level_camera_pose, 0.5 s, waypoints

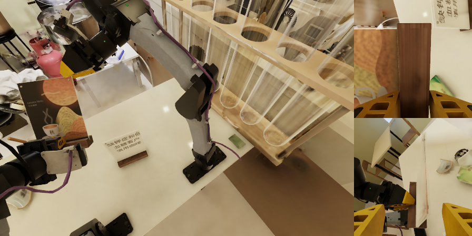R -275 281 333, -75 32 -58, -26 67 70, 53. L -309 412 181, 3 69 73, 15 72 -68, 23. Camera 705, 0 83 56, 100 0 0
R431570333425532442474567570053 L423603295503569573515572432023

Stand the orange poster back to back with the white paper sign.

R425574333426536443480569569052 L423603295503569573515572432000
